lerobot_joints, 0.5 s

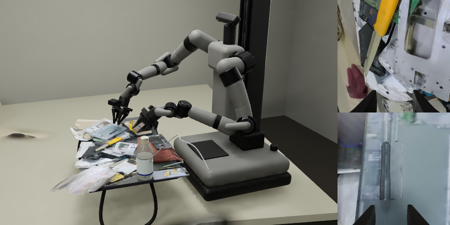R joints -28 49 -35 -107 33 56 -14, 513 -194 88, 43 24 -87, 64 -76 10, 24. L joints 12 31 -22 -138 -71 8 -59, 471 38 135, 64 -38 -66, -63 24 -74, 28. Camera 921 1696 840, -32 -88 -34, -94 35 0
{"right_j1.pos": -27.6, "right_j2.pos": 48.6, "right_j3.pos": -34.7, "right_j4.pos": -106.8, "right_j5.pos": 33.4, "right_j6.pos": 55.6, "right_j7.pos": -13.7, "right_grip.pos": 26, "left_j1.pos": 11.6, "left_j2.pos": 31.2, "left_j3.pos": -21.8, "left_j4.pos": -138.4, "left_j5.pos": -70.9, "left_j6.pos": 8.0, "left_j7.pos": -59.4, "left_grip.pos": 31}

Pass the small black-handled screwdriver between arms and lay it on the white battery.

{"right_j1.pos": -27.4, "right_j2.pos": 40.7, "right_j3.pos": -35.9, "right_j4.pos": -98.4, "right_j5.pos": 29.1, "right_j6.pos": 55.3, "right_j7.pos": -13.8, "right_grip.pos": 26, "left_j1.pos": 11.6, "left_j2.pos": 31.2, "left_j3.pos": -21.8, "left_j4.pos": -138.4, "left_j5.pos": -70.9, "left_j6.pos": 8.0, "left_j7.pos": -59.3, "left_grip.pos": 31}
